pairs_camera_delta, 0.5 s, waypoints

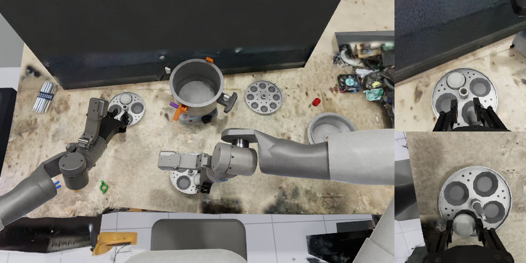R 8 134 791, -25 30 92, 11 -93 34, 37. L -241 -56 880, 24 -61 76, 96 26 -9, 27. Camera 849, 0 -34 -94

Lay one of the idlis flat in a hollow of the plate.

R: position x=+1 y=-2 z=+3 rotation rx=+0.2 ry=+0.5 rz=+0.0 grip=-2 | L: rotation rx=+0.0 ry=+0.0 rz=-0.1 grip=-1
